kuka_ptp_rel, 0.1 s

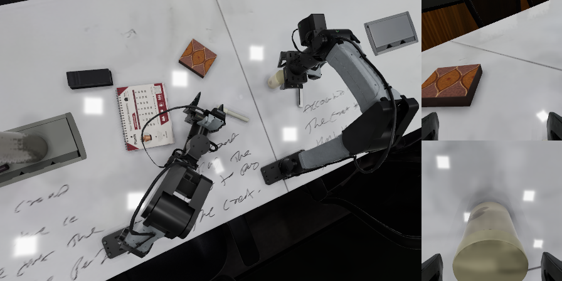R joints -13 104 78 -65 0 94, 318 -362 73, -2 0 -100, -96 29 2, 78. L joints -53 124 38 79 -11 10, 316 -78 65, 74 -66 -12, -67 -72 -18, 84. Camera 210 136 775, -2 -23 -97, -35 -91 22

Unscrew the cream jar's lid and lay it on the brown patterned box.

R: PTP_REL {A1 0.06, A2 0.05, A3 0.00, A4 0.04, A5 0.00, A6 0.06}
R: GRIP(77.7)
L: PTP_REL {A1 0.00, A2 -0.06, A3 0.02, A4 0.02, A5 -0.01, A6 -0.03}
L: GRIP(85.2)
